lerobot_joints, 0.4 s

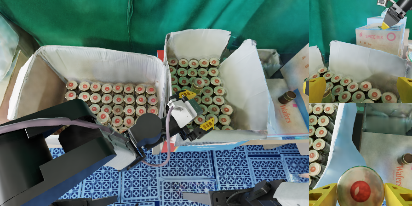R joints -51 95 71 -42 -33 -50, 311 -508 475, 64 9 -76, 12 -99 -2, 48. L joints -58 120 40 82 5 2, 252 -150 460, 46 -89 4, -89 -46 -4, 80. Camera 53 5 888, 46 -5 -89, -5 -100 3
{"right_j1.pos": -50.8, "right_j2.pos": 94.8, "right_j3.pos": 70.9, "right_j4.pos": -42.3, "right_j5.pos": -33.3, "right_j6.pos": -49.8, "right_grip.pos": 51, "left_j1.pos": -57.7, "left_j2.pos": 119.8, "left_j3.pos": 40.2, "left_j4.pos": 81.7, "left_j5.pos": 5.1, "left_j6.pos": 1.5, "left_grip.pos": 85}

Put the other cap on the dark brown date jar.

{"right_j1.pos": -50.9, "right_j2.pos": 99.8, "right_j3.pos": 70.7, "right_j4.pos": -30.2, "right_j5.pos": -24.8, "right_j6.pos": -33.9, "right_grip.pos": 45, "left_j1.pos": -58.2, "left_j2.pos": 119.8, "left_j3.pos": 40.3, "left_j4.pos": 81.7, "left_j5.pos": 0.4, "left_j6.pos": 3.1, "left_grip.pos": 85}
